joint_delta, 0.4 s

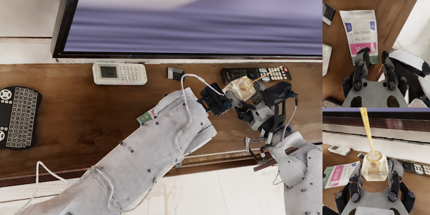R joints -86 -66 105 -80 -73 -38 3, 511 -365 93, 91 36 -21, 37 -93 0, 70. L joints 44 -109 -36 -55 70 -9 -63, 411 -204 48, 22 -41 -89, -88 -47 0, 31. Camera 147 184 835, 36 -38 -85, -15 -93 35

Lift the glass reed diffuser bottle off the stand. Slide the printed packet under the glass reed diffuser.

R497511488500511510495460 L487515524485468517499501
